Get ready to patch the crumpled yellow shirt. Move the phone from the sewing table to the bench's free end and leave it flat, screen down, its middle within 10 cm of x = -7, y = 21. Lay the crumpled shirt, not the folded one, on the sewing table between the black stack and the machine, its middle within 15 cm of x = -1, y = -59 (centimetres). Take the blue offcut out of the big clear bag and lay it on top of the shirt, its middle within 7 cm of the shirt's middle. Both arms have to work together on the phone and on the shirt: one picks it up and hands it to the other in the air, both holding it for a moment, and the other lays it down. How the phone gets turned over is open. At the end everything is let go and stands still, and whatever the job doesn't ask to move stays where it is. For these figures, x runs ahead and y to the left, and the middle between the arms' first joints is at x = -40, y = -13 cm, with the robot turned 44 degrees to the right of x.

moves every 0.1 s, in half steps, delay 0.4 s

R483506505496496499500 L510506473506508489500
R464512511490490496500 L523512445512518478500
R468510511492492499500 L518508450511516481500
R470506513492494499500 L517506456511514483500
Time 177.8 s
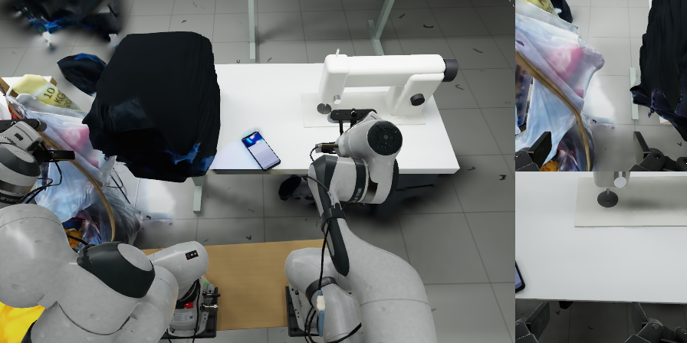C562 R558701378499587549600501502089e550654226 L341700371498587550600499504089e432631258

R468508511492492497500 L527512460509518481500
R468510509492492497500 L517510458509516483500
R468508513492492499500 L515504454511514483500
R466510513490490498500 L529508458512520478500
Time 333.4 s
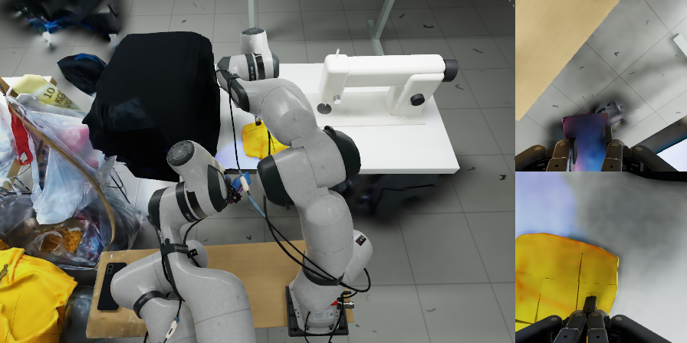C562 R497732427503598481470518594001e524640326 L476728351523596515428507569031e475677223

R495500517
R490498525
R488500526
R487498530
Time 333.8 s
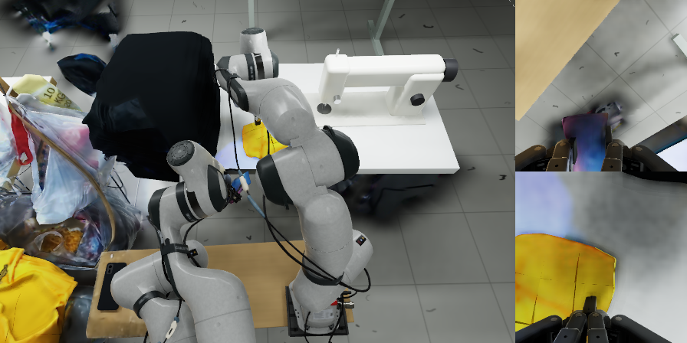C562 R496732429502598482470518593001e523640328 L476728351523596515428507569031e475677223

R489500529
R491498521
R491500517
R492498515
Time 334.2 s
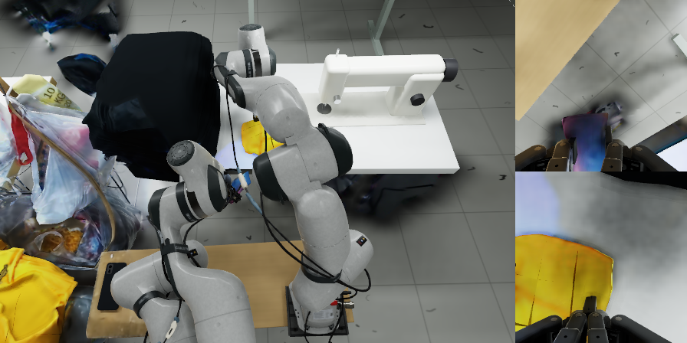C562 R495732433503598482470518593001e521643331 L476728351523596515428507569031e475677223

R493500517
R494500511
R494500511
R494498511
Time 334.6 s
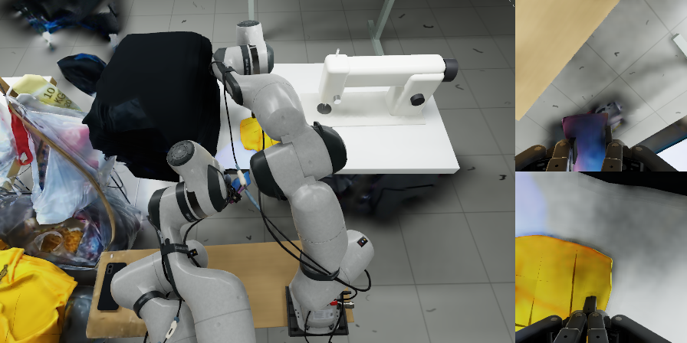C562 R493732437503598481470518593001e520647335 L476728351523596515428507569031e475677223

R494498513
R495500509
R495500507
R495498503
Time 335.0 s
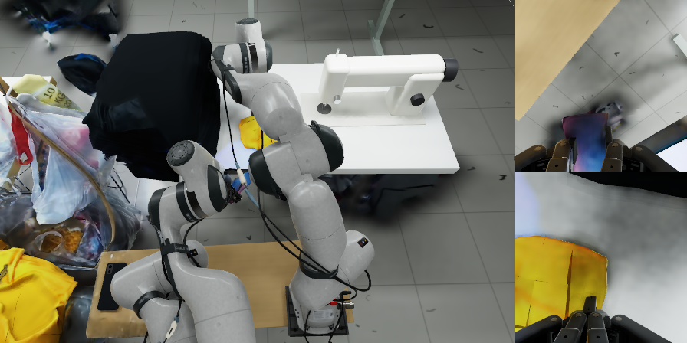C562 R492732440503598482470518593001e519649337 L476728351523596515428507569031e475677223

R498496502
R498498500
hold
R500500500
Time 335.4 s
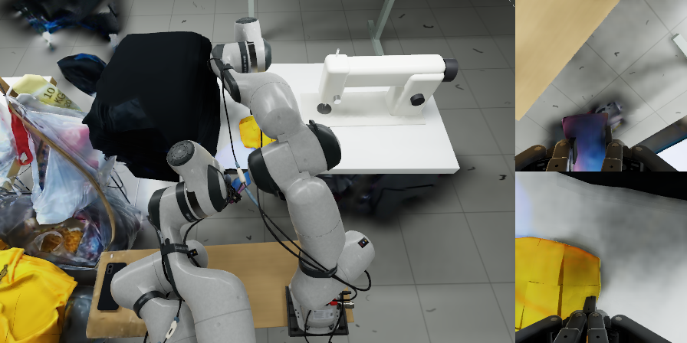C562 R491733442503598481470518593001e518651339 L476728351523596515428507569031e475677223

hold
hold
hold
hold
hold
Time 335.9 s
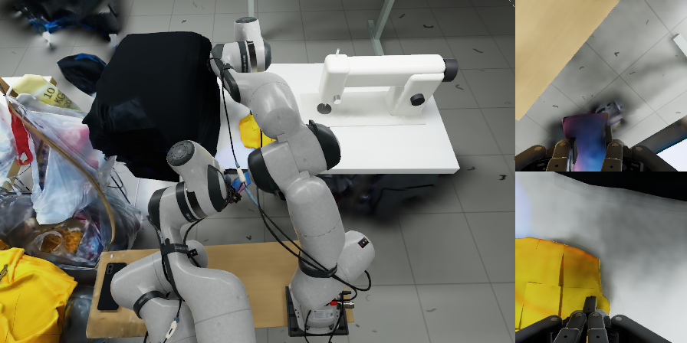C562 R491733442503598481470519593001e518651339 L476728351523596515428507569031e475677223

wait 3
R500470500
R500440500
R500442498
R519454485502504502498
R534464475503506505498
R537462473505506507498
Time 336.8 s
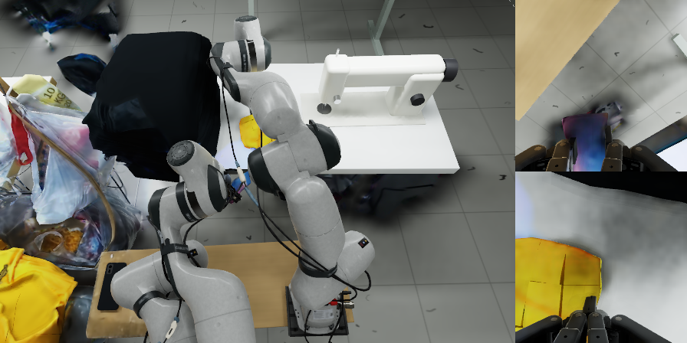C562 R491730442502598481469518593001e519651339 L476728351523596515428507569031e475677223

R540470466507506507498
R546492463507508507498
R556494454506510511498
R558482452508510513498
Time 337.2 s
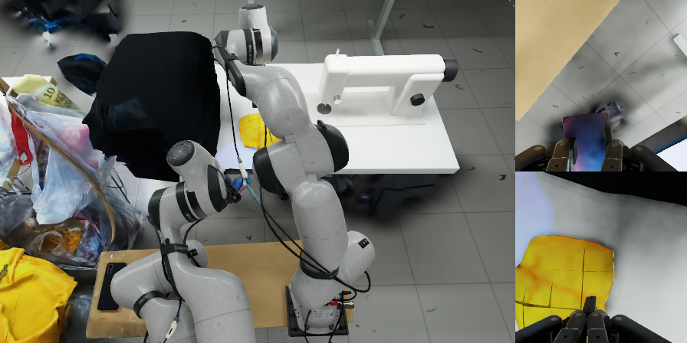C562 R495719439499598482472517594001e523646335 L476728351523596515428507569031e475677223

R556486454508510511498
R554492454509510509498
R553492456507510509498
R555490456508510511498
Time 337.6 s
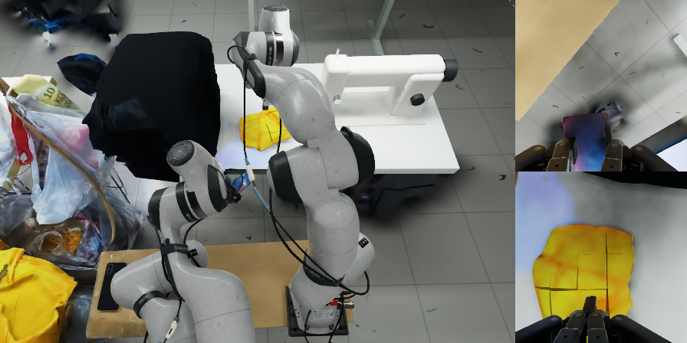C562 R505715432491599487477511597001e531636323 L476728351523596515428507569031e475677223

R557492456508510511498
R557496458508510511514 L519494523497498504490
R555496460506510511500 L535486548496496510490
R556496464506510511500 L546480566496496512490e550456567
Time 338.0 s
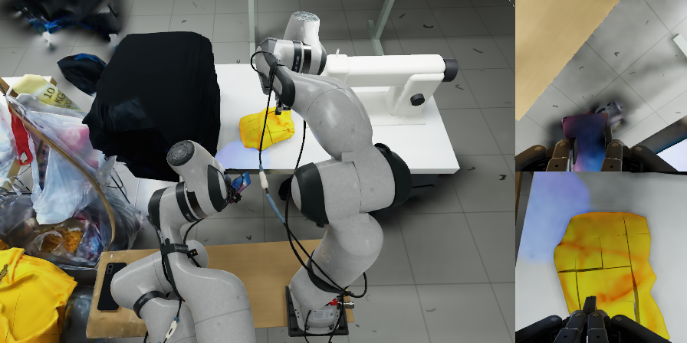C562 R516712423482598493483504598001e543629310 L476728351523596515428507569030e475677223

R536498475505506507491 L525488544497498508490e543480549
R537500473507506507500 L524492538497498506490
R543502472507510509500 L534490544499498508490
R562502463508512513507 L547482562498496510490
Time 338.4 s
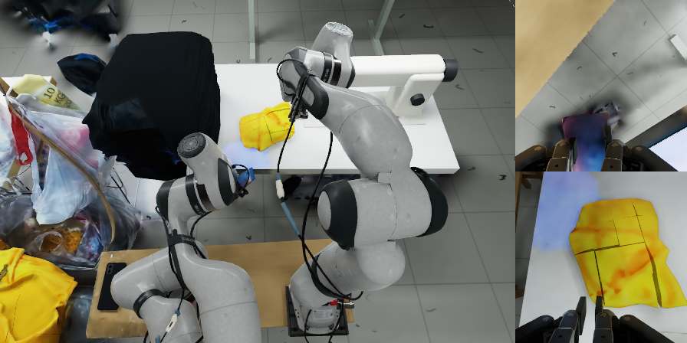C562 R528710415473596499491498600015e553627298 L481726357519597514427504568030e477673227

R543498472507506509506 L523490546497496508490
R534502479505506507513 L517492545495498505490
R542506478505510509508 L525492548495498507490
R564502467508512513506 L536488566495496509490
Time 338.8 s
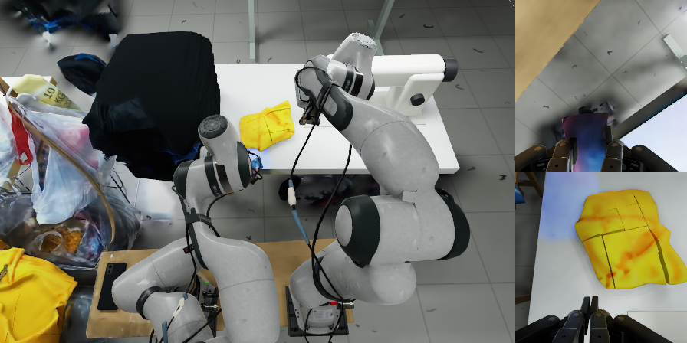C562 R537710410467594505498494600007e559627289 L488723366514598514426501567030e484668237

R541498472508506511500 L521492550497498506490
R532502479507506509509 L513496545495498503490
R540508480505510509509e507508467 L519496549495498505490
R557504470506512513506e511514453 L526494569495498507490
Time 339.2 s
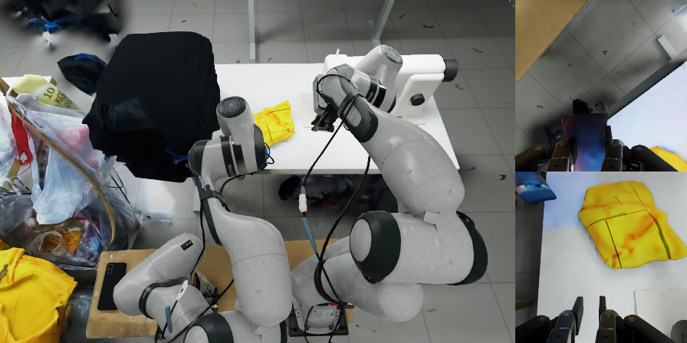C562 R547709406461591511505490599021e565628280 L493721376508599512424499565030e489663247

R539498472507506509500 L514496555495498505490
R506502489 L511500536
R494506501 L514498526498498502490
R495506503 L513498534497498504490
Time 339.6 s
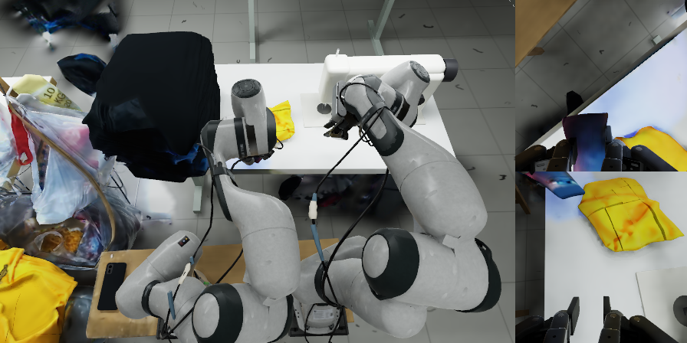C562 R557709401455587518513486598030e568630272 L497720386504599509423497564030e492659259

R500502500 L505500533
L505500523
L506500515498500502490
L506500513
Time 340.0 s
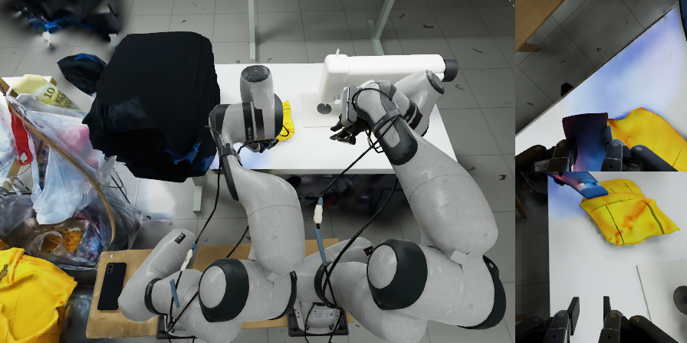C562 R560709398453586521515485598030e570632268 L499719394502600508422497563030e494657269

L505502517496498501490
L503502517
L506500515
L505500509
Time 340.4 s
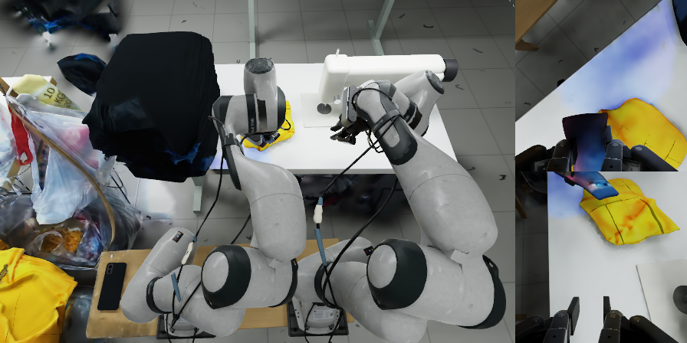C562 R560709399453586521515485598030e570632268 L500718399500600507422496563030e495656274

hold
hold
hold
hold
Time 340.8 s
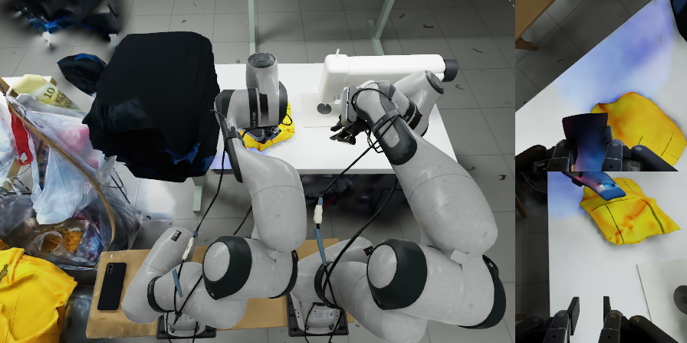C562 R560709398453586521515485598030e570632268 L501718402500600506422497562030e495656278

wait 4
L510498528503500494490
L522494556508500489490
L523496560508500489490
L519502547505502491490
L522504540505502493490
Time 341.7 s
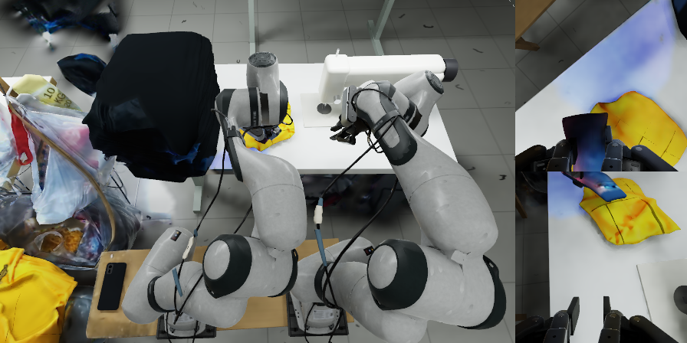C562 R560709398453586521515485598030e570632268 L501719402500600505422497562030e495656279

L518504539507500493490
L511502534505500495490
L508500515
L506506511
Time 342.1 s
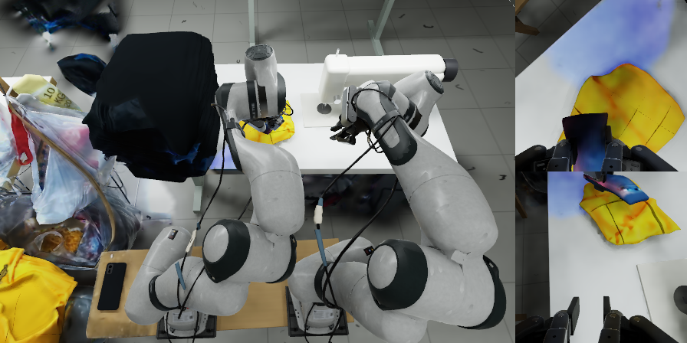C562 R560709398453586521515485598030e570632268 L506718413507599510422500563030e494655286

L506512511
L508514515
L506512515
L504510511
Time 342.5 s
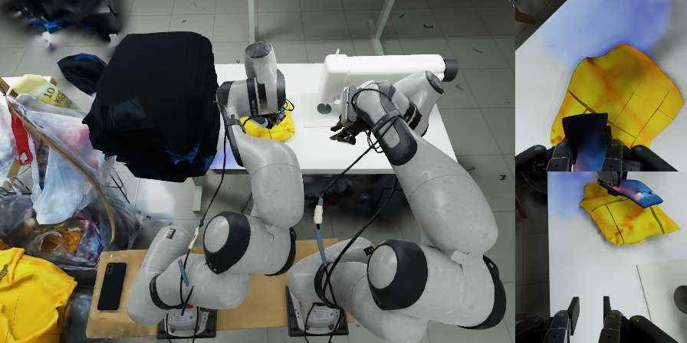C562 R560709398453586521515485598030e570632268 L508718418510599512422500563030e494655290

L504512511
L504510511
L503504509
L501502504
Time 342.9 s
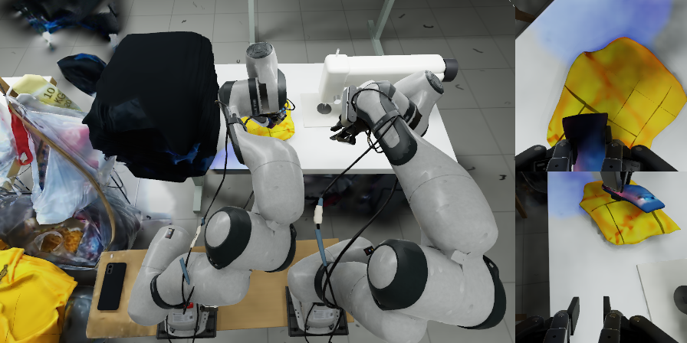C562 R560709398453586521515485598030e570632268 L509720420510599512422501563030e495656292

hold
hold
hold
hold
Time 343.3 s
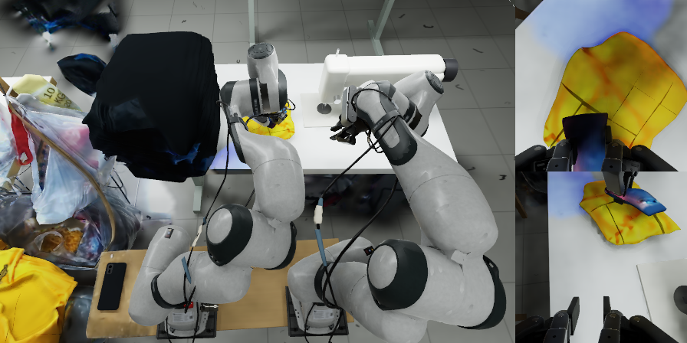C562 R560709398453586521515485598030e570632268 L509722422510599512422500563030e495656293

hold
hold
hold
hold
L500506500
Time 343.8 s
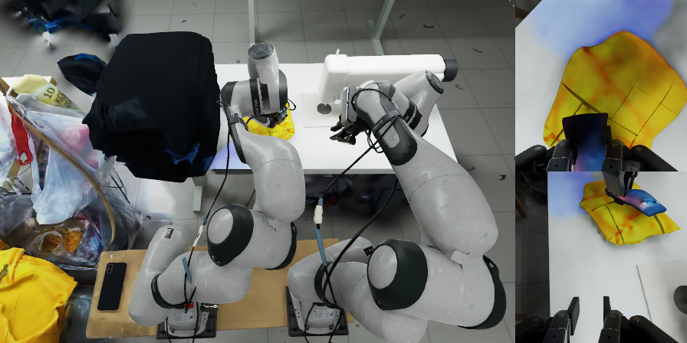C562 R560709398453586521515485598030e570632268 L509722422510599512422500563030e495657293

L500510500
L500514500
L502516500
L502516500502500498490
L502514500
L500514500
L500514500
L500516502
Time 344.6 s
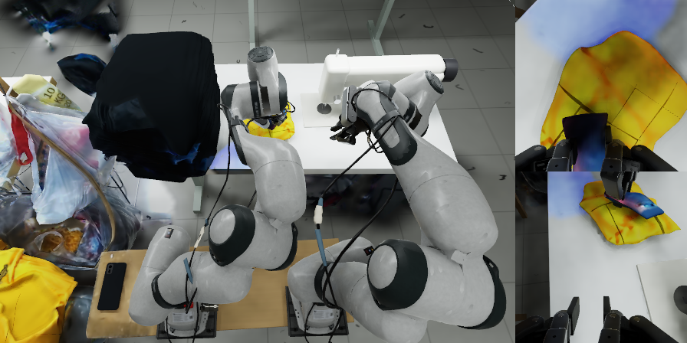C562 R560709398453586521515485598030e570632268 L509725422510599513422500563030e496658293

L502516502
L502512502
L502508500
L500506500
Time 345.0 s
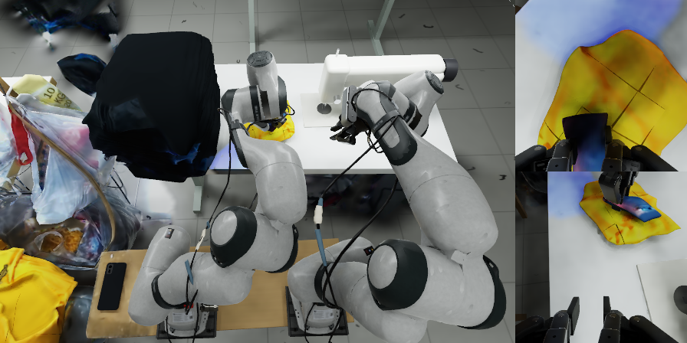C562 R560709398453586521515485598030e570632268 L509727422511598513422500563030e496658292

L500506500
L500506500
L500506500
L500506500
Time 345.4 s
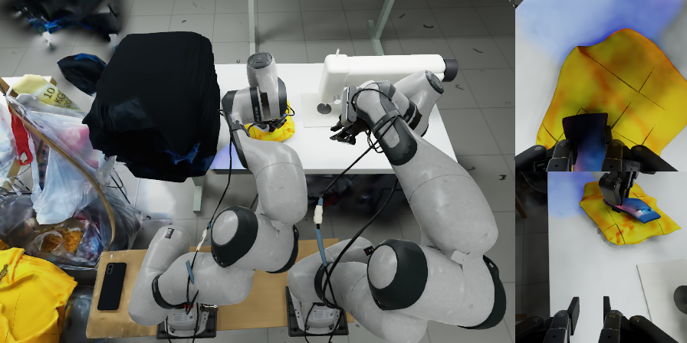C562 R560709398453586521515485598030e570632268 L509728422511598514422500563030e497659292

L500506500
L500506500
L502506500
L502506500
L502506500
L502506500
L502506500
L502506498
L502502500
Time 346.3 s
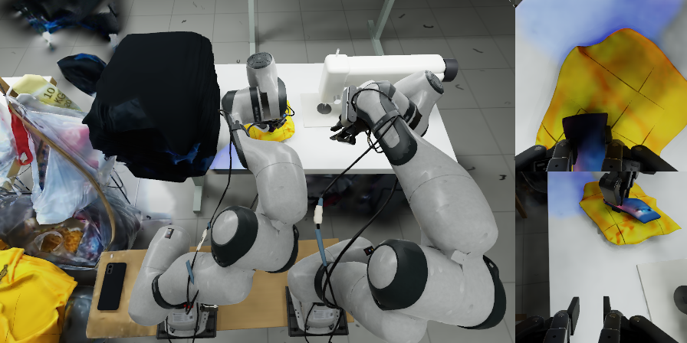C562 R560709398453586521515485598030e570632268 L509728422511598514422500563030e497659292

L500500500
L500498498
L500496498
L500498498500500500514
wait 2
L500498500500500500496
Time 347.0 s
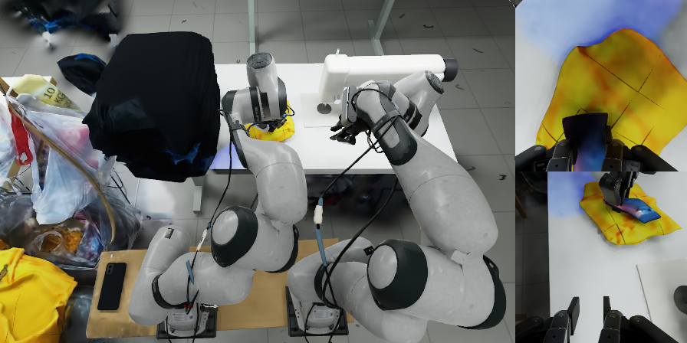C562 R560709398453586521515485598030e570632268 L509728422511598514422500563030e497659292

L500498500500500500489
L500498500500500500491
hold
hold
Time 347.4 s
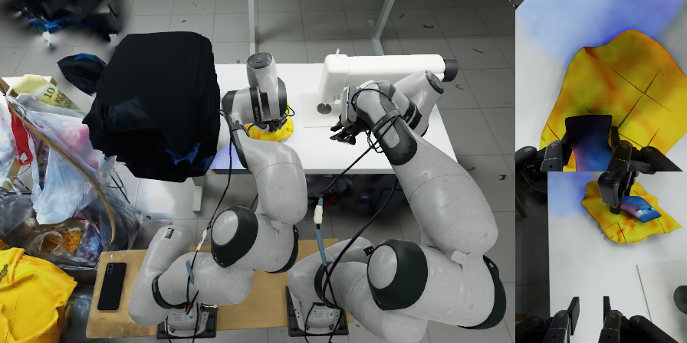C562 R560709398453586521515485598030e570632268 L509728422511598514422500563043e497659292

hold
hold
hold
hold
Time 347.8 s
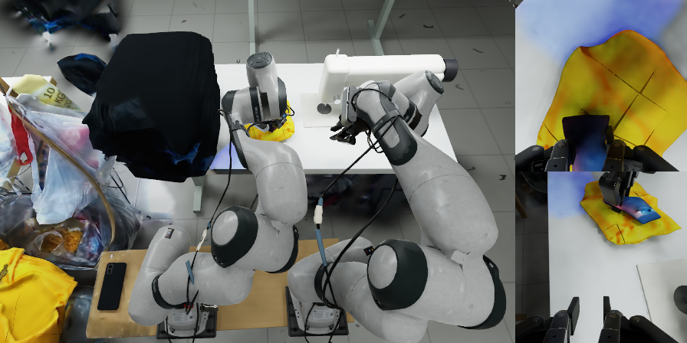C562 R560709398453586521515485598030e570632268 L509728422511598514422500563034e497659292

hold
L500500500500500500506
L500500500500500500506
L500500500500500500505
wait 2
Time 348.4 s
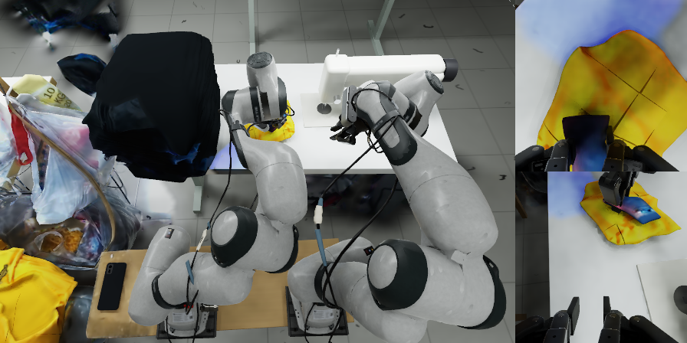C562 R560709398453586521515485598030e570632268 L510728422511598514422500563034e497658292

hold
hold
hold
hold
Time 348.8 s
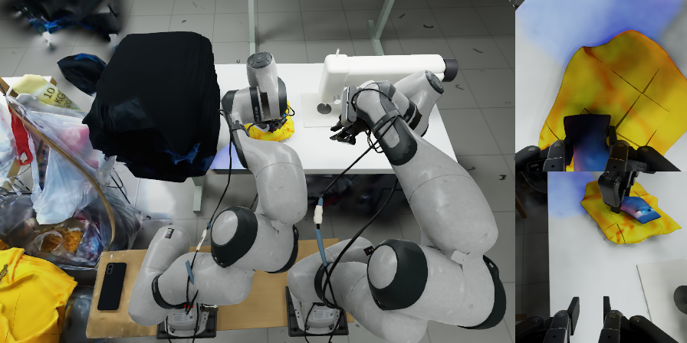C562 R560709398453586521515485598030e570632268 L510728422511598514422500563039e497658292

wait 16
L500498500500500500509
L500498500500500500509
L500498500500500500512
L500496500500500500505
hold
hold
hold
hold
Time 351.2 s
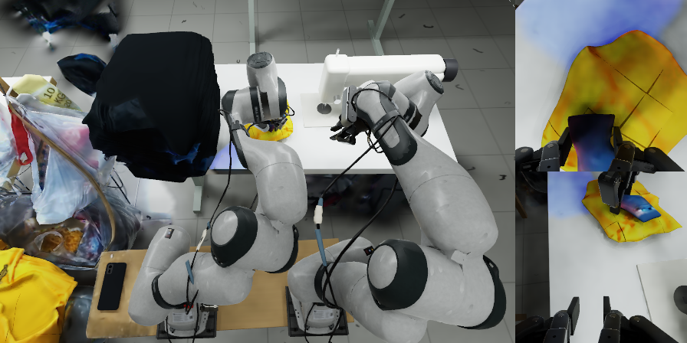C562 R560709398453586521515485598030e570632268 L509728422511598514422500563051e497658292

hold
hold
hold
hold
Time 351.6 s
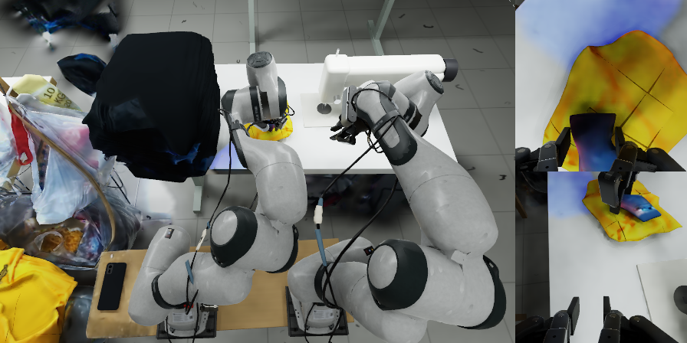C562 R560709398453586521515485598030e570632268 L509727422511598514422500563053e496658292

hold
hold
hold
hold
